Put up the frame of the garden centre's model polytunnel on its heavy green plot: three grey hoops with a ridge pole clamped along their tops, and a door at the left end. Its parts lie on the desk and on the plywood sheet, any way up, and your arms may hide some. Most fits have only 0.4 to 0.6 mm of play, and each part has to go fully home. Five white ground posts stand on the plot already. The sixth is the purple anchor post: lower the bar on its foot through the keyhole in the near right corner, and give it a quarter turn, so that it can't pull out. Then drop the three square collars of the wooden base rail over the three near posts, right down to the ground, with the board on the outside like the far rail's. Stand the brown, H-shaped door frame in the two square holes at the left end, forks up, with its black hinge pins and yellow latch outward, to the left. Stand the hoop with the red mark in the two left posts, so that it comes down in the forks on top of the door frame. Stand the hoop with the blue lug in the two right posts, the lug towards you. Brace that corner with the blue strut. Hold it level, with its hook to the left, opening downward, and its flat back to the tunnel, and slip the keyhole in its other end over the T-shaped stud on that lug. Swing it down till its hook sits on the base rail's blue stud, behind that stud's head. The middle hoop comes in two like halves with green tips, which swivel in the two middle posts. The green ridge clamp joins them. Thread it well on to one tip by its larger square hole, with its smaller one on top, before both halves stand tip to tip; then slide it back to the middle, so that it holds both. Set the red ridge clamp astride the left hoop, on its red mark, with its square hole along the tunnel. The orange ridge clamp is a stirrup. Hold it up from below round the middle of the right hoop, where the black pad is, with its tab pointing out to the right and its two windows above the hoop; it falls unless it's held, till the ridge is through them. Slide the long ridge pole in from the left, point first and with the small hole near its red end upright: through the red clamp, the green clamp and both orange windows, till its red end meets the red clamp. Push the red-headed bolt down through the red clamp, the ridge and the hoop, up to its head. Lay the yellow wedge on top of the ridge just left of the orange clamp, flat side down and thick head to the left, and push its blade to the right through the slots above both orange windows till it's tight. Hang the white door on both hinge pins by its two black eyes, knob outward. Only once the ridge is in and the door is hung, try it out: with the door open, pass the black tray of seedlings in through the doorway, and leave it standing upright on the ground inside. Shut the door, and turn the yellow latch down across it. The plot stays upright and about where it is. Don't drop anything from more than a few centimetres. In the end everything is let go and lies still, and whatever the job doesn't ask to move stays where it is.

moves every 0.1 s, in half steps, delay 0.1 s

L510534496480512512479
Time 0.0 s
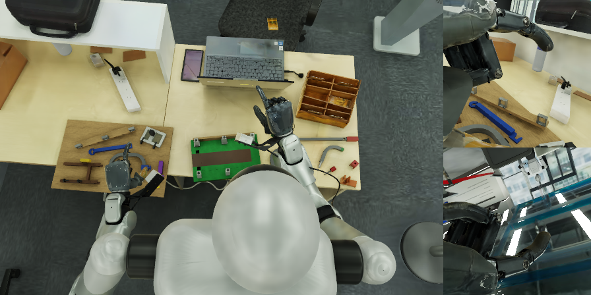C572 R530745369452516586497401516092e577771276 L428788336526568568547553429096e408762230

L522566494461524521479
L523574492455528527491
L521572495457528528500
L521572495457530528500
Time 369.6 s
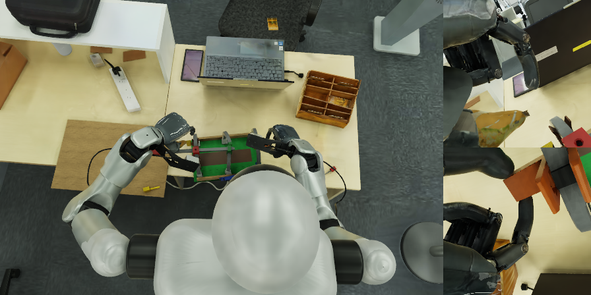C572 R544798351464593498494500600021e579774268 L475778351511598515437519425026e404755285

L592514528527542534500
L592520528527542534500
L593524526527542534500
L585526523524538531500
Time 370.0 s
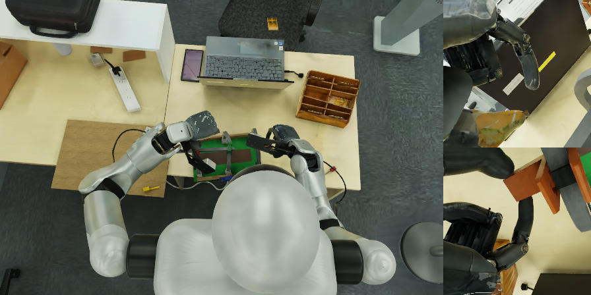C572 R544798351464593498494500600021e579774268 L491784355491594532414509450026e415750301

L578526520519532527500e572452563
L549512513511518515500e541462542
L518490514507506503500
L504492506
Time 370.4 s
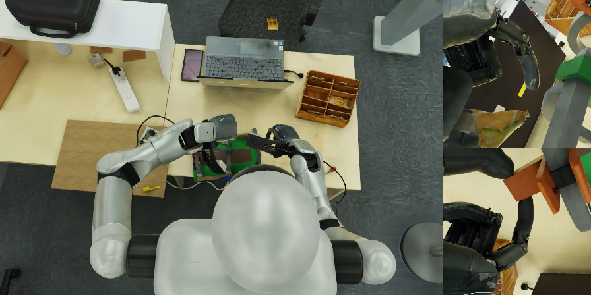C572 R544798351464593498494500600021e579774268 L503789358484588544406500467026e426743311

hold
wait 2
L512510498
L519518495499502502500
L523520490
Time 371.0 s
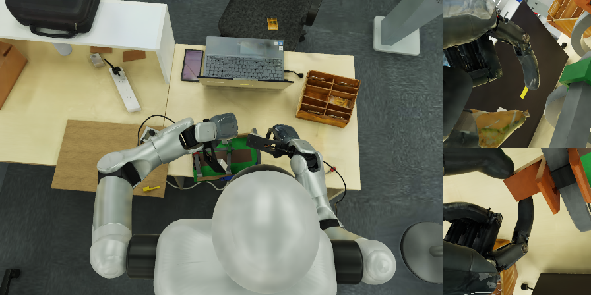C572 R544798351464593498494500600021e579774268 L504790359484588545406500467026e427743311

L520514493498504499500
L510514497e509494506
L501512503e504492506
L499508508
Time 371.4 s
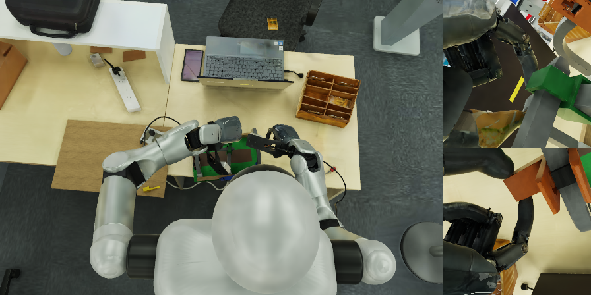C572 R544798351464593498494500600021e579774268 L507793357485589544405500469026e430744311

L500506506
L500508504
L500510504
L499510502
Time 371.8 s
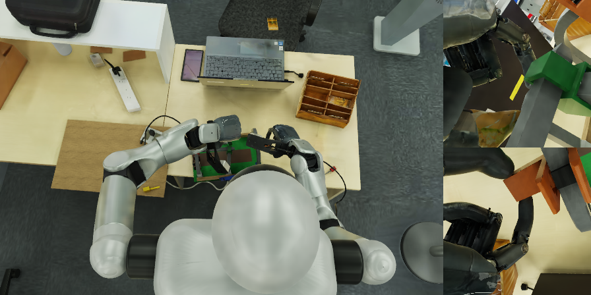C572 R544798351464593498494500600021e579774268 L507794359485588545405500468026e430743311

L501506498
hold
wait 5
L500500500500500500490
L500500500500500500490
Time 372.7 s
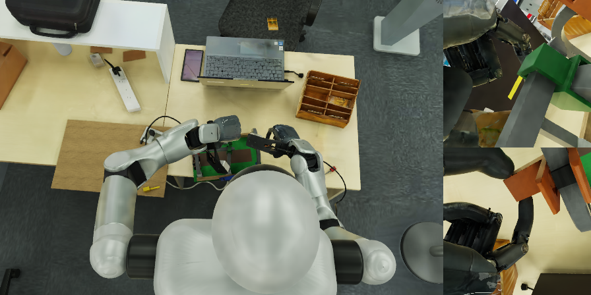C572 R544798351464593498494500600021e579774268 L507795359485588544405500469024e430744311

hold
hold
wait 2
L500500500500500500494
L500500500500500500494
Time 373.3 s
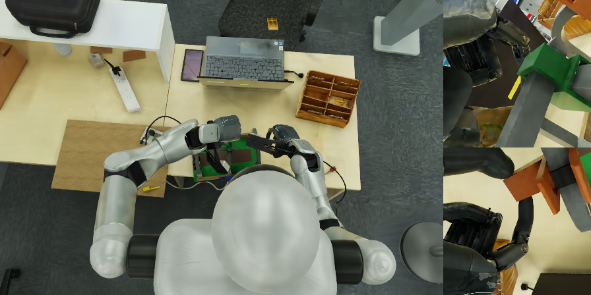C572 R544798351464593498494500600021e579774268 L507795359485588544405500469015e430744311

hold
hold
hold
hold
L500500500500500500491
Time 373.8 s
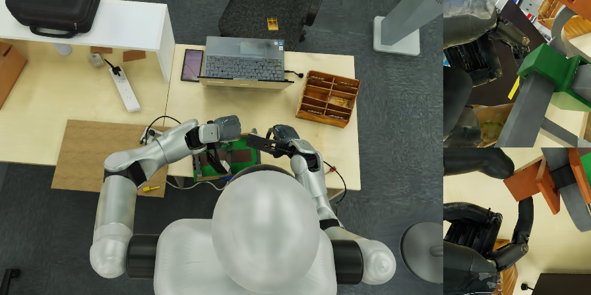C572 R544798351464593498494500600021e579774268 L507795359485588544405500469012e430744311

L500500500500500500491
L500500500500500500491
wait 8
L498500499500508500491
L496500499500518500491
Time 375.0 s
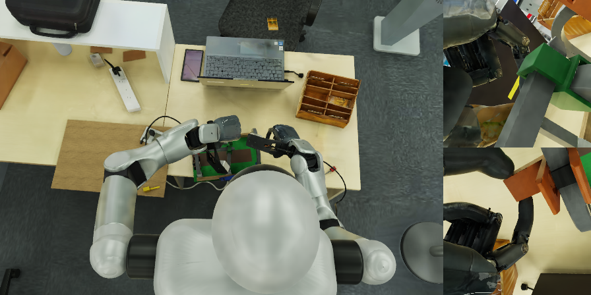C572 R544798351464593498494500600021e579774268 L507795359486588545405500470012e430743311

L496500500500520500491
L494500500500520500491
L500500500500500500491
L500500500500500500491
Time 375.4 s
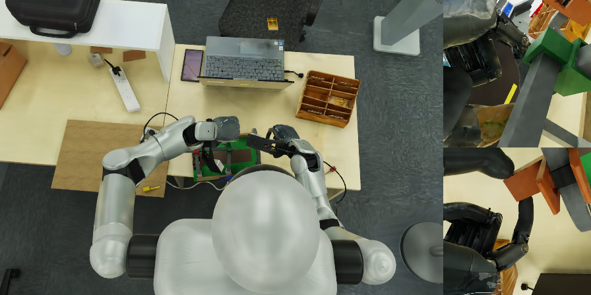C572 R544798351464593498494500600021e579774268 L506795359491588546402500481012e430742312

hold
hold
hold
hold
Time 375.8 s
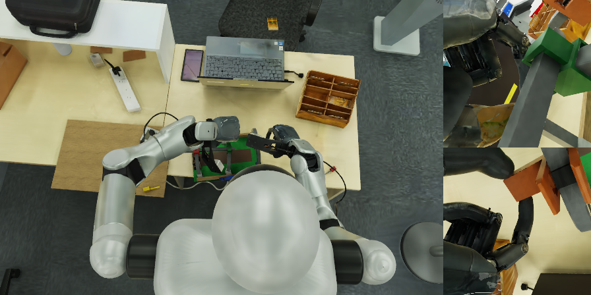C572 R544798351464593498494500600021e579774268 L506795359491588546402500482012e430742313

L498500499500506500491
L496498499500512500491
L494498500500514500491
L494498500499514502491
L500500500500500500491
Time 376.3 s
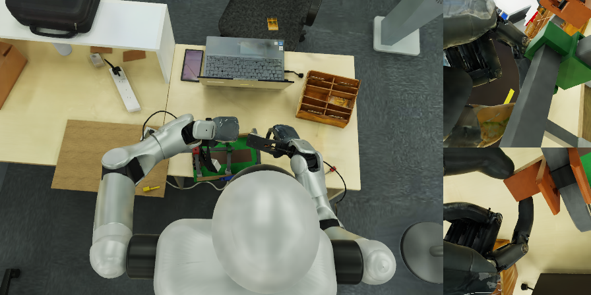C572 R544798351464593498494500600021e579774268 L505795359495588547401500490012e429741313

L500500500500500500491
hold
hold
hold
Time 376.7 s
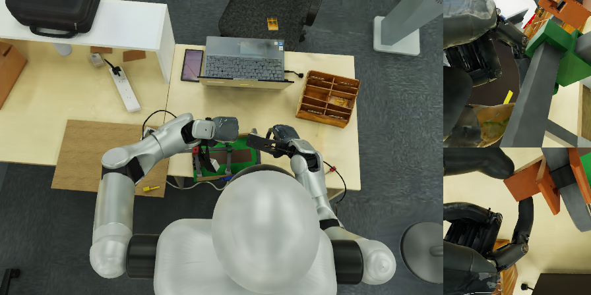C572 R544798351464593498494500600021e579774268 L505795359496588547400500491012e429740313

hold
L500500500500500500507
hold
hold
hold
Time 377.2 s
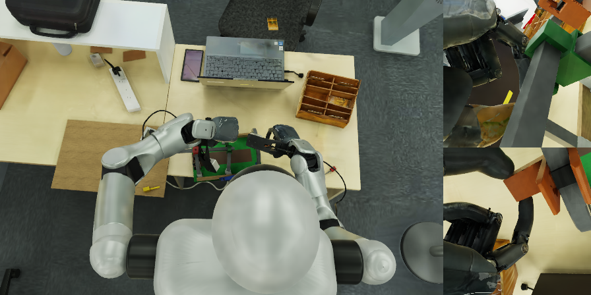C572 R544798351464593498494500600021e579774268 L505795359496588547400500491012e429740313

hold
L500500500500500500514
hold
L500500500500500500494
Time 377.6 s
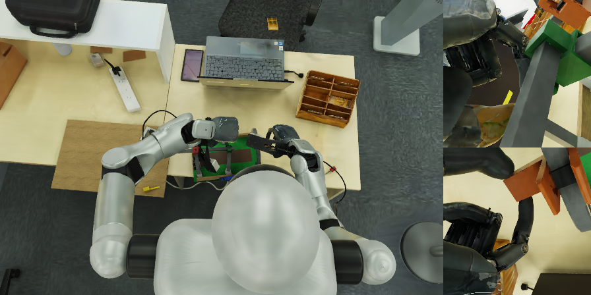C572 R544798351464593498494500600021e579774268 L505795359496588546400500491014e429740313

L500500500500500500491
hold
hold
hold
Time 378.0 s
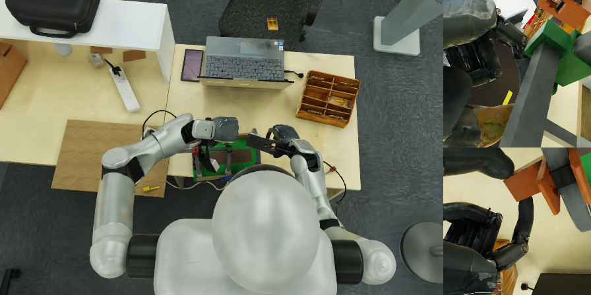C572 R544798351464593498494500600021e579774268 L505796359496588546400500491013e429740313

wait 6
L500500500500500500519
L500500500500500500519
L500500500500500500511
hold
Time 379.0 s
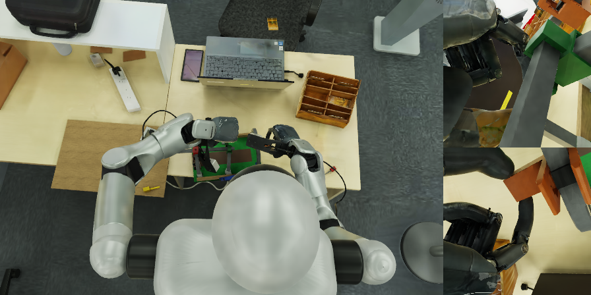C572 R544798351464593498494500600021e579774268 L505796359496588546400500491023e429740313

hold
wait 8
L500476496
L502452490
L498446488492482488500
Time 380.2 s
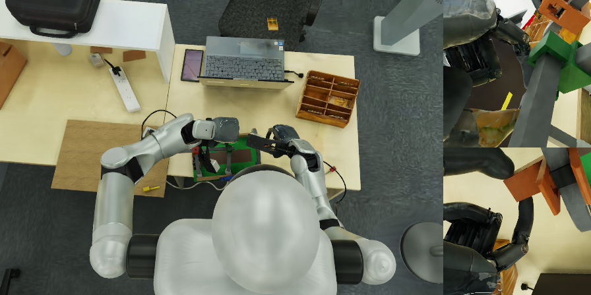C572 R544798351464593498494500600021e579774268 L506793357496589546400500491024e428740313

L495454485482464480500
L490472481477456476506
L491482479476456473506
L492490477474454474505
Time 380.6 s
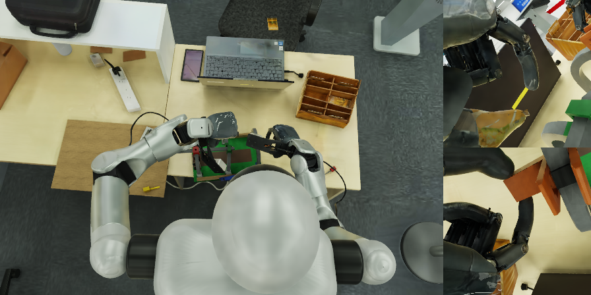C572 R544798351464593498494500600021e579774268 L506783355500594534406512467026e423743310

L492492476474454474500
L495494474474454473500
L493498474472454474500
L496502473472454474500
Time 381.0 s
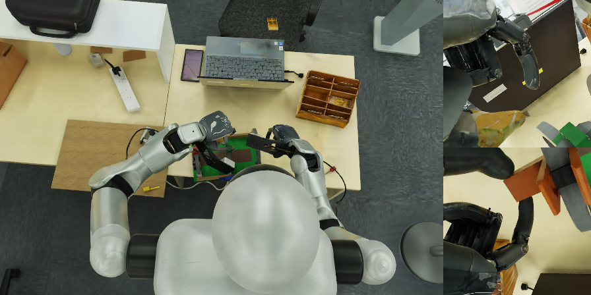C572 R544798351464593498494500600021e579774268 L504780351510598519427520435027e420752301

L500502472472456472500
L502508468472456472500
L501510470472454472500
L502512468472454472500
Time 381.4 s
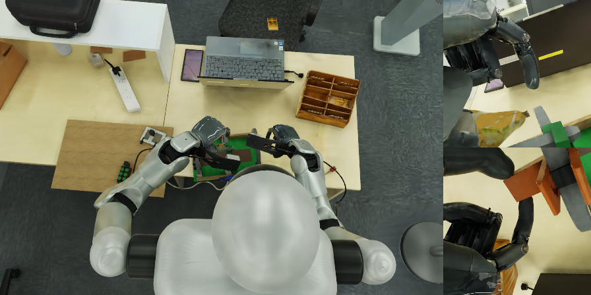C572 R544798351464593498494500600021e579774268 L503779348525597507457517412027e423762288

L501514470472456472500
L503516471472456472500
L503518471472454472500
L504512478483474483500e550522434
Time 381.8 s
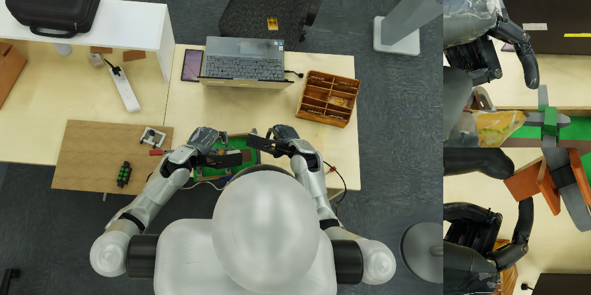C572 R544798351464593498494500600021e579774268 L502781343542591501491506401027e429770274

L505508487492494493500e530510467
L506500496
hold
hold
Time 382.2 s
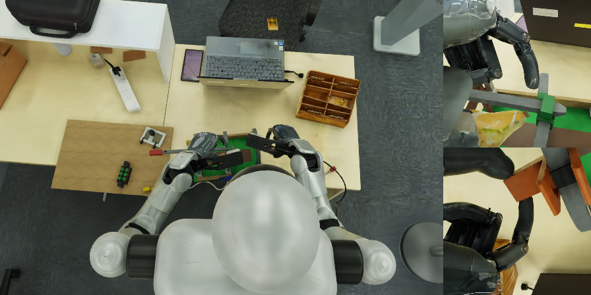C572 R544798351464593498494500600021e579774268 L503782341547588500498501400027e435772267

hold
L507512509501498503500
L513520516500498504500
L515518517
L510512517501500503500e538502496
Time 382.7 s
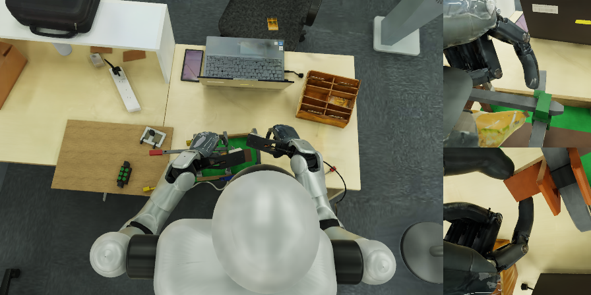C572 R544798351464593498494500600021e579774268 L504785343546589500499500400027e437772267

L507506509e539502488
L513506499
L509510499
L506512502
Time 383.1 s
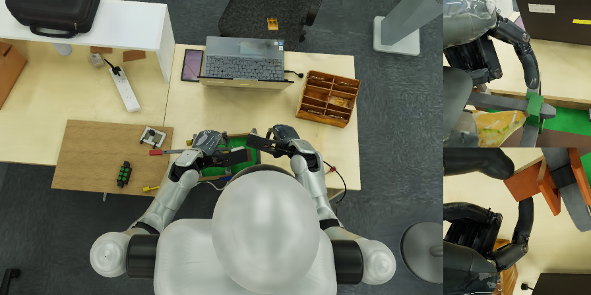C572 R544798351464593498494500600021e579774268 L506787345545589500499501400027e442772267

L506510502499500502500e517500494
L506508500e518500492
L509508499
L505510498
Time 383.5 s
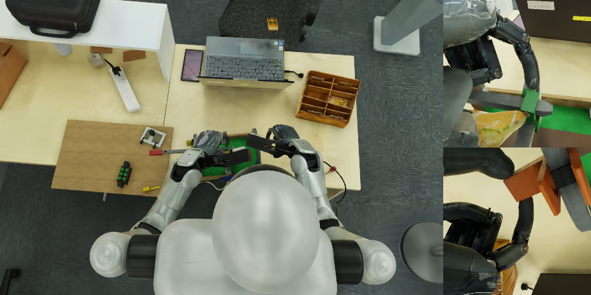C572 R544798351464593498494500600021e579774268 L507789345544590500499500400027e444773266

L503506499
hold
hold
hold
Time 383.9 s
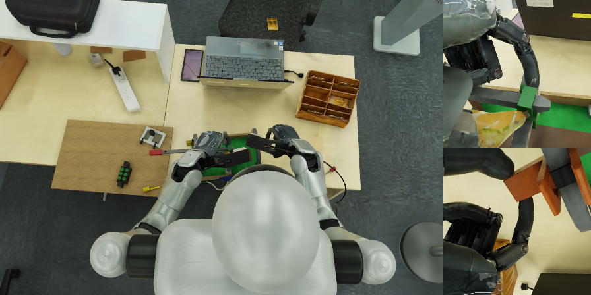C572 R544798351464593498494500600021e579774268 L507790345544590500499500400027e444773266

L500500500502500501492
L500500500502500501492
hold
hold
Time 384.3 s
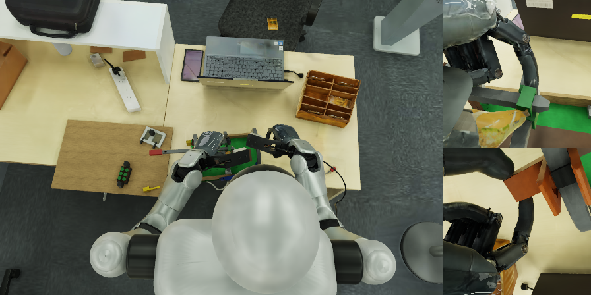C572 R544798351464593498494500600021e579774268 L507790345544590500499501400025e444773266

hold
hold
L500500500500500500494
L500500500500500500494
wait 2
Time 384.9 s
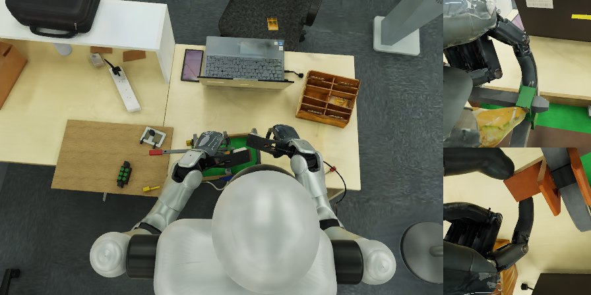C572 R544798351464593498494500600021e579774268 L507790345544590500499501400020e444773266

hold
hold
L500500500500500500483
L500500500500500500483
L500500500500500500484
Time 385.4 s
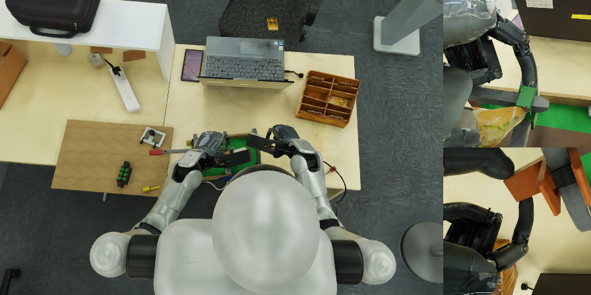C572 R544798351464593498494500600021e579774268 L507790345544590500499501400020e444773266

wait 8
L498500499500494500490
L496500500500488500490
L496500499498486499490
L497500497498488499490
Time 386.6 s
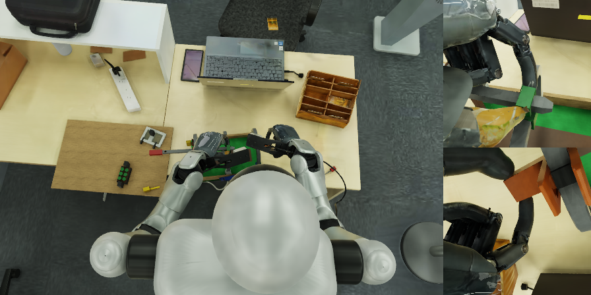C572 R544798351464593498494500600021e579774268 L507790345544590503504501400020e445773264

L499500497500492500490
Le511500489
hold
hold
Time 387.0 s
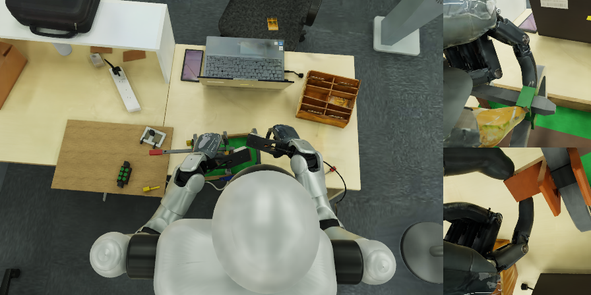C572 R544798351464593498494500600021e579774268 L506790345543590505509501400020e447773262

hold
hold
L500498500
hold
hold
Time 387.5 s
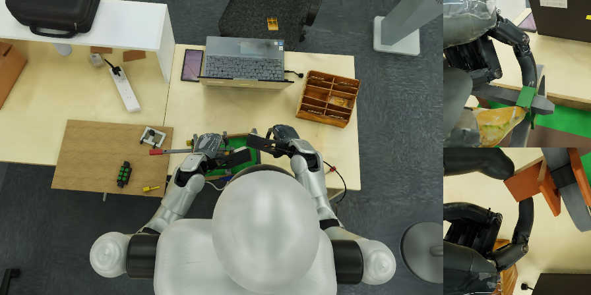C572 R544798351464593498494500600021e579774268 L506790345543590505509501400020e447773262

hold
hold
hold
hold
L498500499
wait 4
L498500499500498500490
L496500499500494500490
L496500500500492500490
L500500500501492498490
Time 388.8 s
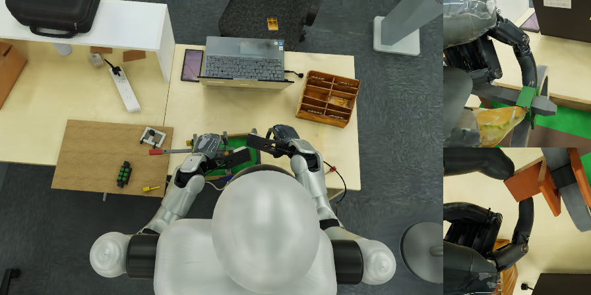C572 R544798351464593498494500600021e579774268 L506790345543590506511501401020e448773261

L501500503
L501500503e516498493
Le517498496
L504498501
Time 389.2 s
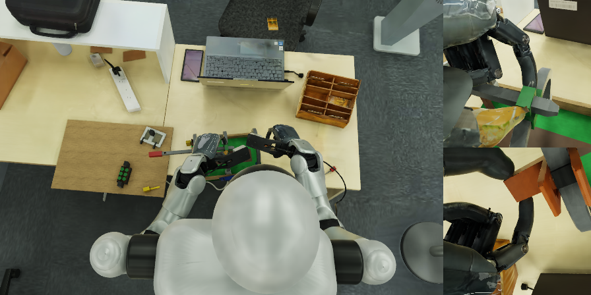C572 R544798351464593498494500600021e579774268 L505790345543590508514502401020e449773260

L503500503
L502500505
L502498507
L501498509
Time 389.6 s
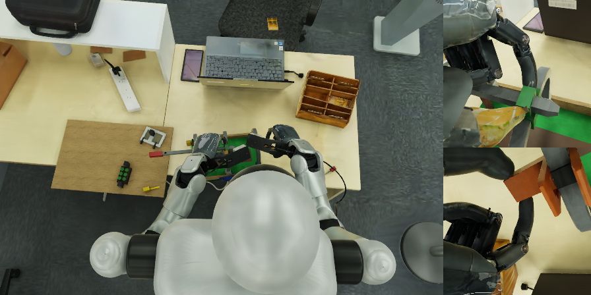C572 R544798351464593498494500600021e579774268 L505790346543590507514501401020e450773260

L501498509
L501498509
L501498509
L501498509
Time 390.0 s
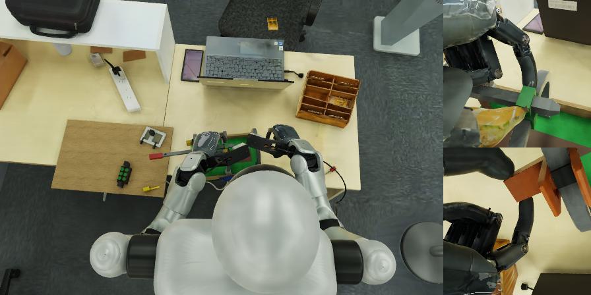C572 R544798351464593498494500600021e579774268 L505790347543590507514501401020e450773261

L502498507
L500498504
hold
hold
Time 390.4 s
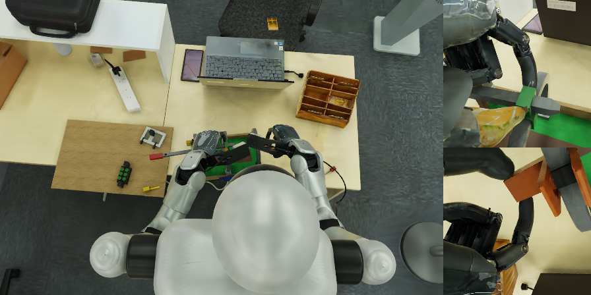C572 R544798351464593498494500600021e579774268 L505790348543590507514501401020e450772262

hold
hold
hold
hold
L501498503500500500506
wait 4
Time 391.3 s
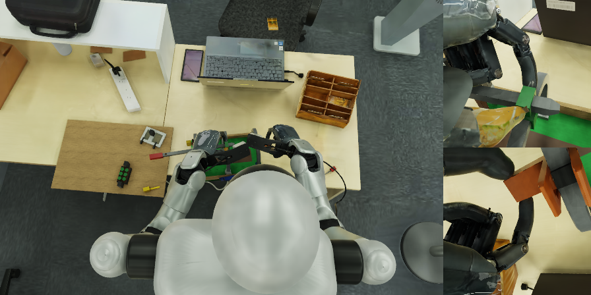C572 R544798351464593498494500600021e579774268 L505790348543590507514501401020e450772262

L500498500500500500514
hold
L500498500500500500493
L501500498500500500490
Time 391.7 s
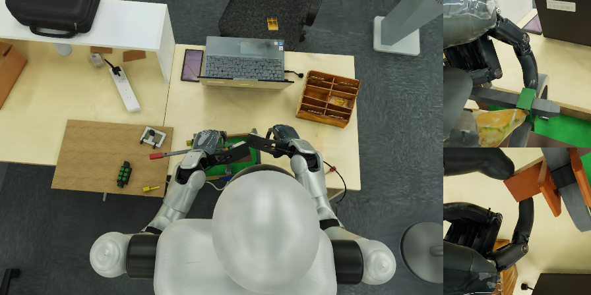C572 R544798351464593498494500600021e579774268 L505790349543590507514501401024e450772262

L501500498500500500495
hold
hold
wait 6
L500500500500500500520
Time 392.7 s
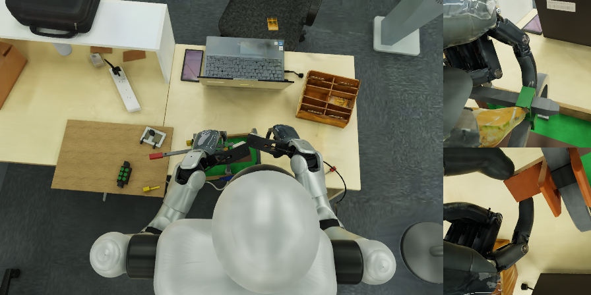C572 R544798351464593498494500600021e579774268 L505790349543590507514501401020e450772262

L500500500500500500520
L500500500500500500511
hold
hold
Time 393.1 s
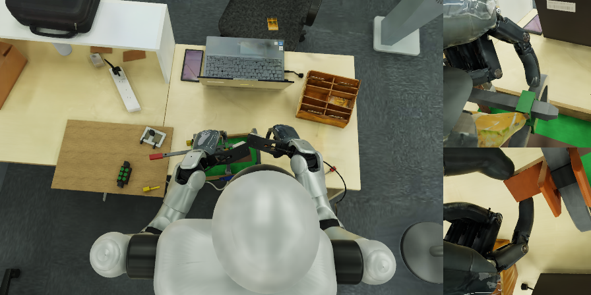C572 R544798351464593498494500600021e579774268 L505790349543590507514501401031e450772262

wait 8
L490480498
L480460496
L443464486497500514491
L412482474493498529491
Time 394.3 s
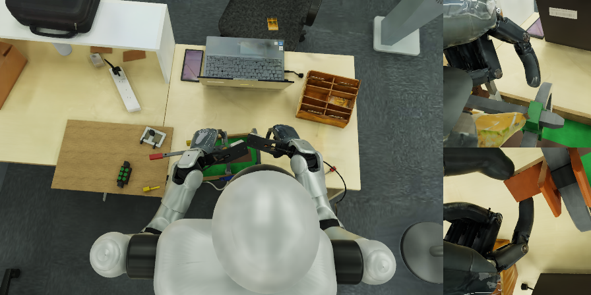C572 R544798351464593498494500600021e579774268 L502785348542591506514500401031e450772262

L401494472495496535495e482504480
L409500470496498533500e490504477
L450502480495500517500
L485500494
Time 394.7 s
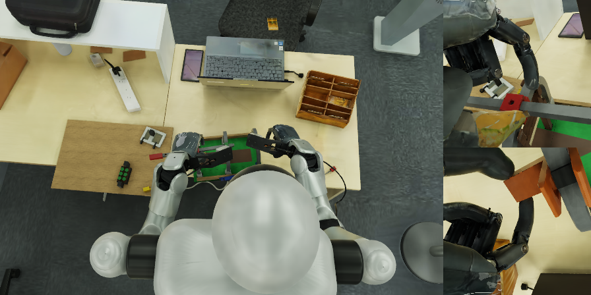C572 R544798351464593498494500600021e579774268 L484783342521598503516500401026e446773259

hold
hold
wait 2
L501512509
L502522516
